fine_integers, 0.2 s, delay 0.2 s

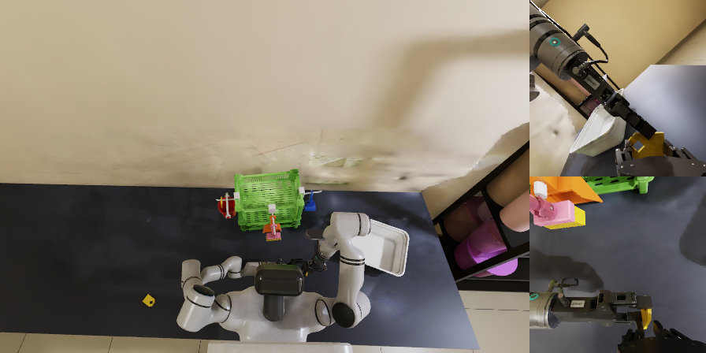R 207 -162 133, -12 22 -97, 12 -97 -23, 22. L 222 -144 109, 9 -97 -22, -75 8 -66, 52. Camera -126 14 1422, 54 2 -84, 3 -100 -1
20662,-16233,13256,-29022,-1932,1599,2173,22216,-14369,10863,9589,-19333,16081,5198

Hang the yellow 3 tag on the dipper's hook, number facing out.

20330,-16130,12337,-29018,-1916,1680,2132,22231,-14367,10869,9605,-19329,16090,1120
